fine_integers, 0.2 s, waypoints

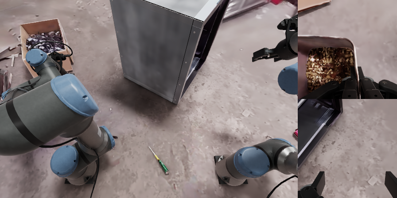R 373 -445 430, 47 0 -88, 1 -100 0, 88. L 465 515 157, 34 3 -94, 8 -100 0, 4. Camera -143 47 938, 53 -1 -85, 0 -100 1
37322,-44530,42958,30472,154,7580,8760,46472,51475,15746,-30758,-1167,-5483,443

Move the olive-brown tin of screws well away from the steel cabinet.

37322,-44530,42962,30472,154,7581,8760,43246,58498,15693,-30379,-3399,-5420,36
